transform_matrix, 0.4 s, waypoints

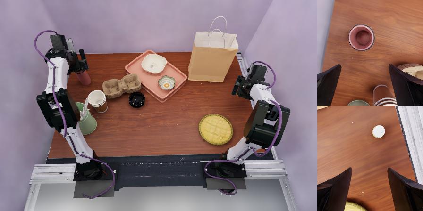R 378 -442 88, 55 -19 -81, -36 -93 -3, 61. L 494 427 172, 61 14 -78, 26 -97 3, 86. Camera -165 15 947, 49 -1 -87, -2 -100 0
right matrix: 0.752 -0.361 0.551 0.378 -0.311 -0.932 -0.186 -0.442 0.581 -0.031 -0.814 0.088; gripper: 0.061
left matrix: 0.752 0.258 0.607 0.494 0.219 -0.966 0.140 0.427 0.622 0.028 -0.783 0.172; gripper: 0.086

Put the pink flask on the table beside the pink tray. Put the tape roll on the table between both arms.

right matrix: 0.720 -0.366 0.589 0.392 -0.289 -0.930 -0.225 -0.455 0.631 -0.009 -0.776 0.104; gripper: 0.060
left matrix: 0.748 0.258 0.611 0.494 0.205 -0.966 0.158 0.434 0.631 0.007 -0.776 0.178
